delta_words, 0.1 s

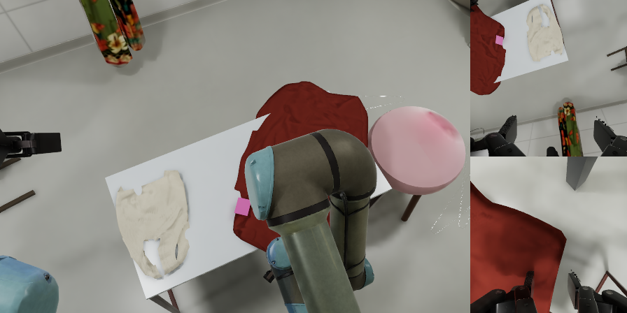R 141 1292 243, 9 99 10, -64 14 -75, 43. L -318 563 284, -1 88 47, -100 2 -5, 88. Camera 1335, 0 91 42, 100 0 0

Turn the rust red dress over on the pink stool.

R right 1 down 5 away 2 tipaway 0 open 1
